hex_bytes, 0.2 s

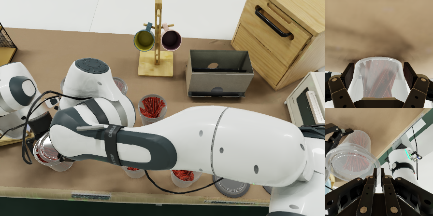R -267 688 253, -39 88 -26, 56 1 -83, 11. L -339 846 317, 33 76 -55, 86 0 51, 82. Camera 857, 3 85 53, 100 -4 0

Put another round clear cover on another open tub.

7C17B985B80E804820FFF80080080080080080086E
